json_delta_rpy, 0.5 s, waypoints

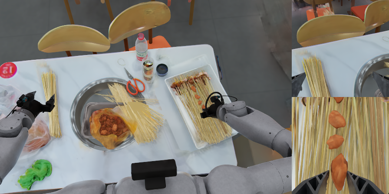R 373 -292 68, 40 26 -88, 29 -95 -15, 20. L 457 430 233, 79 -20 -58, -25 -97 -2, 82. Camera 9 17 1285, 35 -2 -94, -10 -100 -1

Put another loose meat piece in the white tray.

{"right": {"position": {"x": -0.9, "y": 2.2, "z": -1.8}, "rotation": {"roll": 0.1, "pitch": 0.2, "yaw": 0.3}, "grip": 0.22}, "left": {"position": {"x": 0.3, "y": -0.1, "z": -0.3}, "rotation": {"roll": -0.3, "pitch": -0.2, "yaw": -0.2}}}
